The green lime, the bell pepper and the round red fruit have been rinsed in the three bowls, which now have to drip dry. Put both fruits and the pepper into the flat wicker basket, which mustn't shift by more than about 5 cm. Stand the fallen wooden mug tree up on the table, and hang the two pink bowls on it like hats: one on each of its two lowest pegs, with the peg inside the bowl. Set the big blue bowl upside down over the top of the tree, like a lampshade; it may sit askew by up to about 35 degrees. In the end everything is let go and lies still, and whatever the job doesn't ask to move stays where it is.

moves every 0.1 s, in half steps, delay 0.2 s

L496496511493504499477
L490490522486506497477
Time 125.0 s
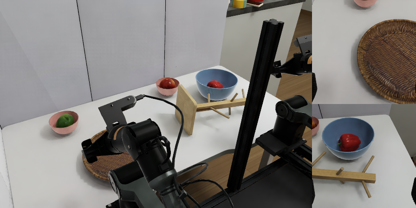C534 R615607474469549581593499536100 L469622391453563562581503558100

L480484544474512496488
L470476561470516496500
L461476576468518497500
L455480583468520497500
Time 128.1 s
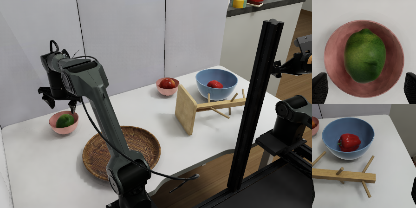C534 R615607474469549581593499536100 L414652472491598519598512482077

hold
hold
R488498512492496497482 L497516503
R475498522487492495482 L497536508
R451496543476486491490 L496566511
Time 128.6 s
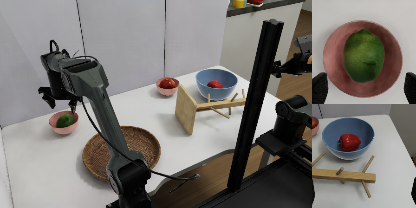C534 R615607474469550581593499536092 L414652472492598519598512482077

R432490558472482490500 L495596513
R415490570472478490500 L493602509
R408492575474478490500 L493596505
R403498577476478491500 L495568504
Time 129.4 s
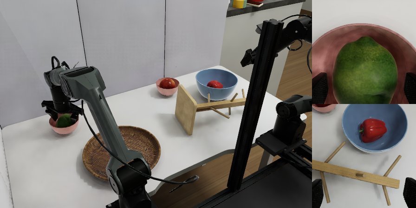C534 R592610494467578552585501552082 L412669474492598519597512481077

R379528588485484491500 L501518497500500500460
R373536590488484492500 L501514497500500500460
R370542592489486494500 L503510497500500500460
R365546591494486496500 L505484498500500500460
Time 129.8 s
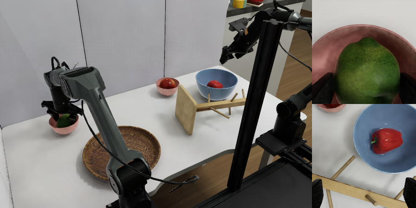C534 R574616509469586540581502559082 L412669474492598520597512481064

R363548590497486497500 L509458496
R362554589500486500500 L518420492498504501490
R363556586503486501500 L526390491499510503490
R364562583505486502500 L556402478499526503490
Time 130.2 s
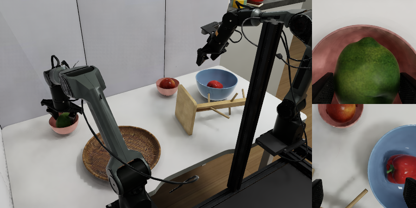C534 R553626524470589533577502564082 L413664474492598520597512481064

R365568581505486502500 L586430467497542503490
R375580574505486502500 L630480443493558499490
R384588568505488502500 L658514427489566496490
R411578550504490500500 L666520421491568495490
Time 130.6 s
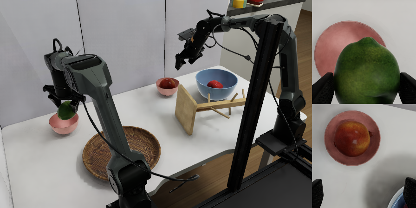C534 R532639538468589532573501569082 L424649468495598520592512464064

R434560533504492500500 L660512422497566497490
R463526514503494501500 L652510423504566498490
R482498504503496503500 L646514423508566499490
R489486500503496503500 L611542440509556500490
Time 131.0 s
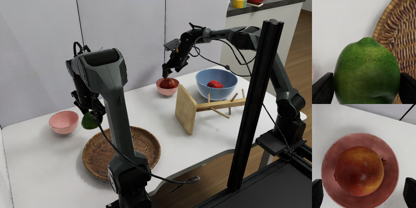C534 R522652545469590531570500571082 L452651453506599515572506431064

R489486500503496503500 L580566459510546502490
R489486500503498503500 L535584485509526505490
R489486500 L506592504507512506490
R489486500 L496576511504502505490
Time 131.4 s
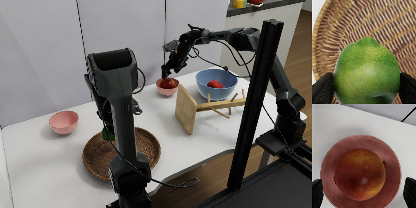C534 R522653545469590531570500571082 L467658444511598517550510414064

R489486500 L496558506
R491488500 L501532502
R493492499 L503518497
R496492500 L505512496
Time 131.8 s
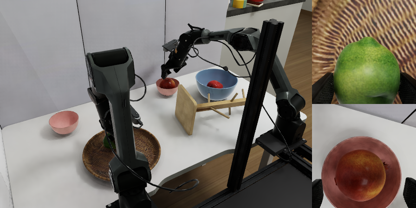C534 R521652545468590531570500572082 L466667446509598520550513414064

R498494501 L506514493
R498494501 L504512494
L504512494
L506514493
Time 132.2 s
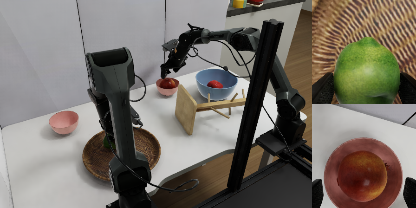C534 R520651544467589531569500572082 L466667447509598520550513414064

L505512496
L505510496
L505508496
R498518501501498502500 L505508496497500499515
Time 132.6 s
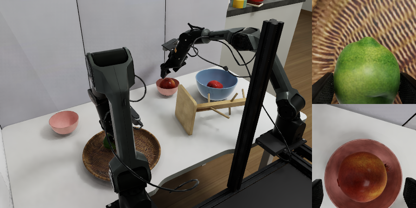C534 R520651545467589532569500572082 L466667446509598520550513414064

R495536502 L505508496497500499515
R496564502 L501490493497502499512
R498588501499500498500 L497464493
R502600499 L491422489501496497500
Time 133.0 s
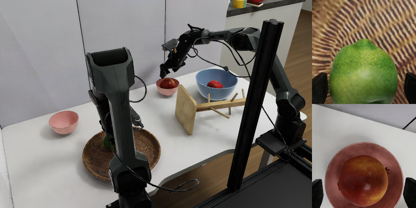C534 R519652545465587533569500572082 L467668446509598519549512414078

R505598498 L487384484503492497500
R505574498 L483368481511476486500
R506552499 L482370479518462477500
R506534499 L482386488529444466500
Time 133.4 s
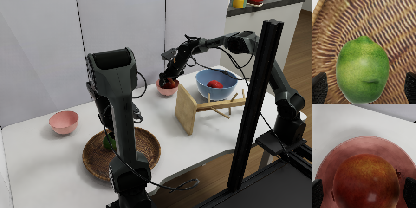C534 R518665545465588533569501572082 L466655444511597521553513416078

R508524499 L484396503536434458500
R510522498498500496460 L482400508541432454500
R510522498498500496460 L483402505543434453500
R510520498498500495460 L482400504544438455500
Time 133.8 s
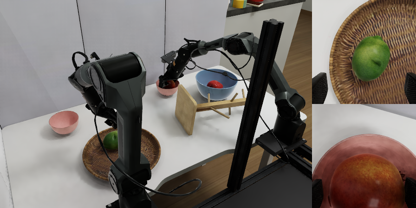C534 R518666545464587533569501572074 L462639443518588543581512442078

R512516497498500495460 L480396504545440454500
R512494497498500495460 L477394503548442455500
R509470496498498496460 L477394501552444453500
R508428492 L474392496554446454500
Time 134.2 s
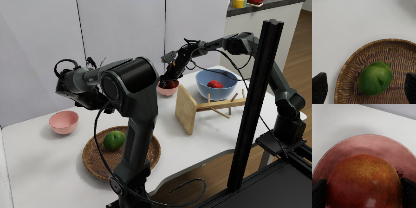C534 R518666545464587533570501572073 L457623443516567572598496481078

R505384491501496497490 L471390493556446454500
R483368462504488498490 L468388488557450456500
R467374429505480498490 L467388484560452458500
R445418380502468495490 L473404483551464467500
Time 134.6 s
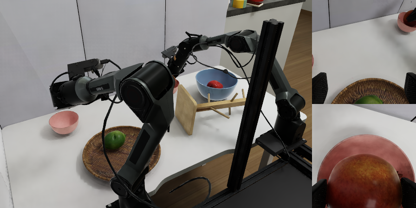C534 R519654544465588532569500572073 L452611442505544590597476507078

R435458347499460492490 L481422486542474475500
R435490332496458491490 L494448492526488489500
R440508328495460489490 L505468498513498499500
R448512331494462492490 L510478498507502501500
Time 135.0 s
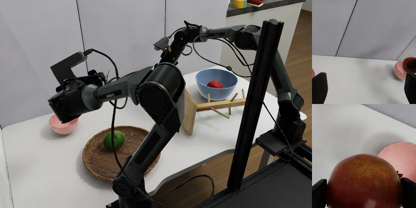C534 R508644522461589526553499585073 L447601440492524597589458518078

R453508333495464493490 L510480498505504502500
R458502333495464498490 L510480498505504502500
R457498331496464500490 L510480498505504502500
R457494331497464503490 L510480498505502502500
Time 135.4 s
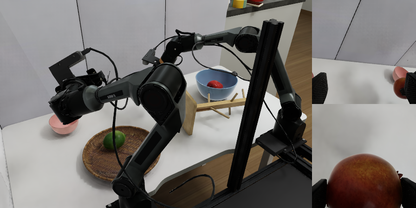C534 R498647490461591513531499595073 L447601440492523597589457518078

R457490331497464508490 L510480498506502504500
R461488330498464510490 L508484499
R464488328498464512490 L504490500
R470502332498462512490 L500494500
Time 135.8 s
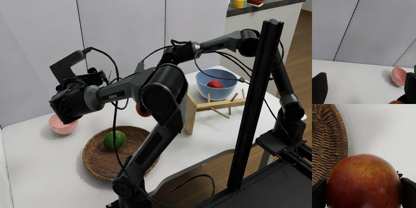C534 R492647465458591505513501599073 L448599440493522597589458516078

R476516334500462509490
R483550372501468506490
R489582404503476503490
R495600454502486499490
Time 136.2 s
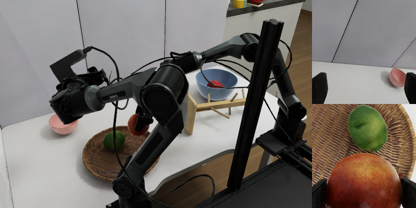C534 R487648438452588495492501600073 L448598440493521598589457516078

R497604488
R499576507
R498548510500502500490
R495516509
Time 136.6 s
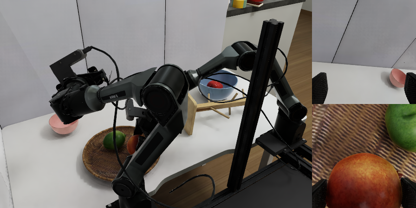C534 R487665432453588493485500599073 L448598440493521598589458516078

R501514508
R501514508
R501514508
R501514508
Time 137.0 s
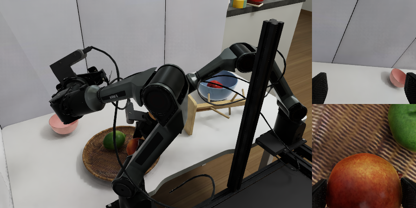C534 R487665432453588493485500599073 L448598440493521598589458516078

R501514508
R501514508
R501514508
R502512505
R502512505
R502510505502500499517
R502510505502500499517
R512492508501500497514
R521464504
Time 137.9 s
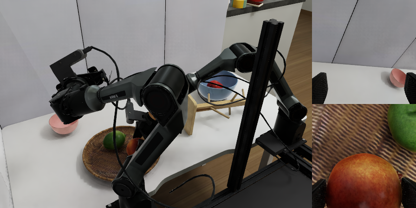C534 R487667432453588493486500599086 L448598440493521598589458516078

R538412507498504501500
R556372513496508500500
R570356541488528497500
R580358568481548491500
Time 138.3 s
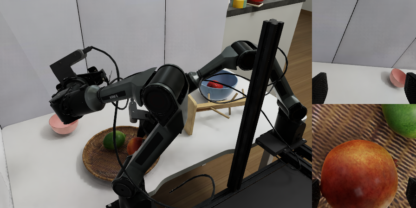C534 R493660435455589494488501599088 L448598440493521598589458516078

R585384609476570484500
R588404632472582482500
R591426644475586483500
R594438646478584484500
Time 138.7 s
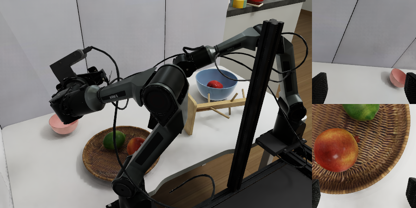C534 R504641451460592500522510597088 L448598440493521598589458516078

R599450642480584485500
R604456638483582486500
R609462634484584487500
R613464634486584489500
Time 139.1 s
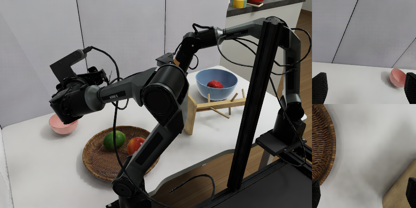C534 R519635477471595507568515572088 L448598440493521598589458516078

R617470632489586490500
R620472629489586490500
R624478625490586491500
R626484619492586492500
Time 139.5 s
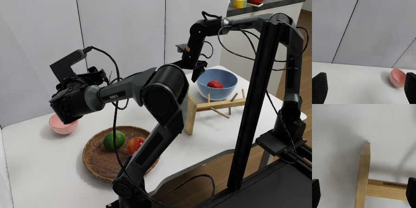C534 R538634501483598511595513529088 L448598440493521598589458516078

R630496613493586494500
R631506611493588494500
R630524603491586493500
R626536593489586494500
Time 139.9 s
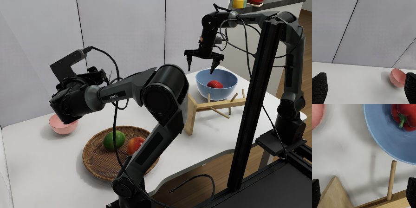C534 R559635523492599513597510478088 L448598440493521598589458516078

R598538569489570496500
R574532549490554498500
R533512521496526500500
R505494502500508500500
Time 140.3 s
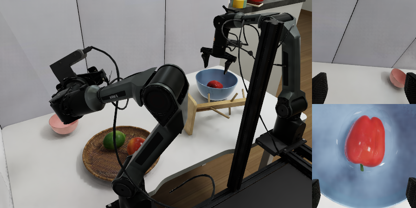C534 R578644537500600508578505438088 L448598440493521598589458516078

R491484495
R491484493
R491484493
R491484493
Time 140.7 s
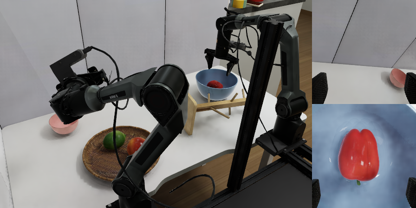C534 R580645538501600507575504434088 L448598440493521598589458516078

R492484492
R492484492
R493484494
R496484495
R499488498
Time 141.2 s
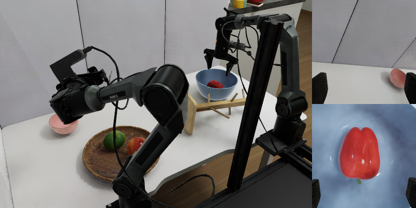C534 R579645538501600507576504435088 L448598440493521598589458516078

R502492499
hold
hold
hold
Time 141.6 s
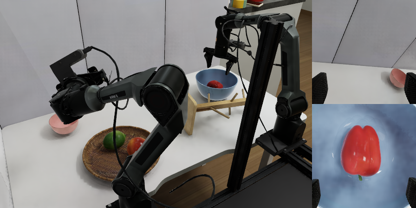C534 R578643537501600508576505435088 L448598440493521598589458516078

hold
R500524504
R501548508
R501590513498498501500
R502626514
R504634514
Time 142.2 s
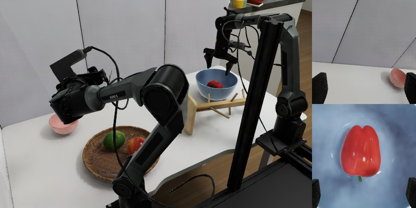C534 R578647538500600508576505435088 L448598440493521598589458516078

R505626511
R505590511
R504564509
R505536507
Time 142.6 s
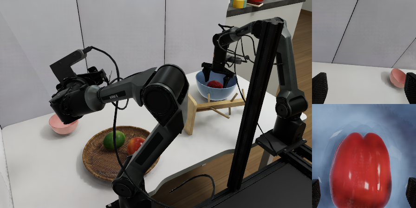C534 R578666539500600507577504436088 L448598440493521598589458516078

R506520504
R507514501500502500460
R507514501500502500460
R507510501499502498460
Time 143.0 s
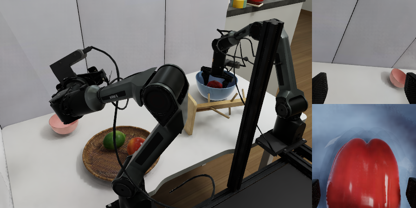C534 R578668539500600507577505436074 L448598440493521598589458516078

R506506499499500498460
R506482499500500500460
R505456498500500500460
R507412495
